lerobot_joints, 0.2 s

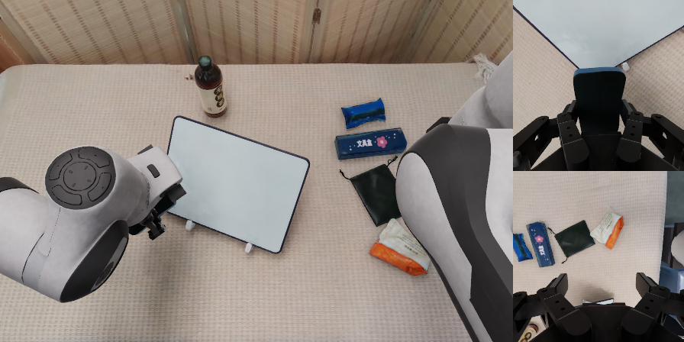R joints -1 -42 0 -153 -1 113 45, 331 -260 316, 2 -1 -100, -100 2 -2, 85. L joints -11 -29 3 -172 19 151 -18, 342 208 168, 19 11 -98, -76 -61 -21, 53. Camera 138 -20 852, 38 3 -92, 2 -100 -2
{"right_j1.pos": -1.1, "right_j2.pos": -41.7, "right_j3.pos": 0.3, "right_j4.pos": -153.3, "right_j5.pos": -0.8, "right_j6.pos": 112.8, "right_j7.pos": 45.4, "right_grip.pos": 100, "left_j1.pos": -11.0, "left_j2.pos": -29.4, "left_j3.pos": 2.6, "left_j4.pos": -171.8, "left_j5.pos": 18.6, "left_j6.pos": 151.0, "left_j7.pos": -17.9, "left_grip.pos": 63}

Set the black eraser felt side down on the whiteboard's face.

{"right_j1.pos": -1.1, "right_j2.pos": -41.7, "right_j3.pos": 0.3, "right_j4.pos": -153.3, "right_j5.pos": -0.8, "right_j6.pos": 112.8, "right_j7.pos": 45.4, "right_grip.pos": 100, "left_j1.pos": -17.2, "left_j2.pos": -27.0, "left_j3.pos": -0.7, "left_j4.pos": -169.3, "left_j5.pos": 6.4, "left_j6.pos": 156.8, "left_j7.pos": -34.8, "left_grip.pos": 15}
